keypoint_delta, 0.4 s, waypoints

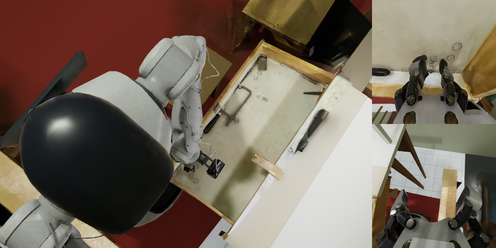R 26 1069 -361, 72 57 -40, -47 -2 -88, 120. L 37 1343 131, 16 97 -17, -54 -5 -84, 28. Camera 1371, 0 98 22, 100 0 0

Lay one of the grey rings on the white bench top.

L504506497503500503498499496
